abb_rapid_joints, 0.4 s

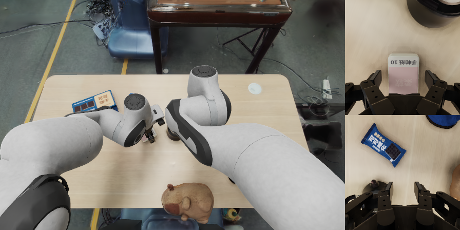R joints 17 13 -1 -122 2 122 50, 487 -107 146, -22 -4 -97, -96 -15 23, 38. L joints 3 24 -16 -131 15 153 -11, 510 113 31, 0 0 -100, -86 -51 0, 74. Camera 238 -24 892, 39 2 -92, 5 -100 -1
T_ROB_R: MoveAbsJ [16.9,12.5,-1.1,-122.4,2.2,121.9,50.4], vmax, fine, tool0;
T_ROB_R: g_MoveTo 38.1;
T_ROB_L: MoveAbsJ [3.0,24.1,-16.4,-131.0,14.9,153.4,-10.9], vmax, fine, tool0;
T_ROB_L: g_MoveTo 74.0;

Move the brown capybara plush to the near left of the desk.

T_ROB_R: MoveAbsJ [15.8,10.1,-1.8,-126.6,4.6,120.2,48.7], vmax, fine, tool0;
T_ROB_R: g_MoveTo 43.2;
T_ROB_L: MoveAbsJ [4.5,18.3,-18.7,-132.2,11.2,149.0,-8.5], vmax, fine, tool0;
T_ROB_L: g_MoveTo 74.4;
